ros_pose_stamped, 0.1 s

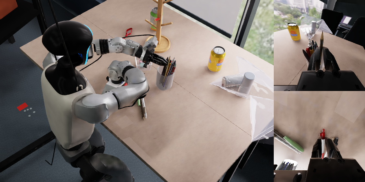R 211 51 14, 0 1 -100, -48 88 1, 9. L 416 -8 141, 56 -79 -23, -78 -60 16, 7. Camera -222 -687 1069, 37 52 -77, 81 -58 0
right_pose: {position: {x: 0.2107, y: 0.0513, z: 0.0143}, orientation: {x: -0.247, y: 0.969, z: 0.004, w: 0.002}}
right_gripper: {position: 0.0092}
left_pose: {position: {x: 0.4156, y: -0.0084, z: 0.1410}, orientation: {x: 0.726, y: -0.299, z: 0.525, w: 0.329}}
left_gripper: {position: 0.0069}

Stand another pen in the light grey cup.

right_pose: {position: {x: 0.2096, y: 0.0495, z: 0.0276}, orientation: {x: -0.243, y: 0.970, z: 0.005, w: -0.003}}
right_gripper: {position: 0.0000}
left_pose: {position: {x: 0.4165, y: -0.0122, z: 0.1254}, orientation: {x: 0.724, y: -0.309, z: 0.524, w: 0.325}}
left_gripper: {position: 0.0040}
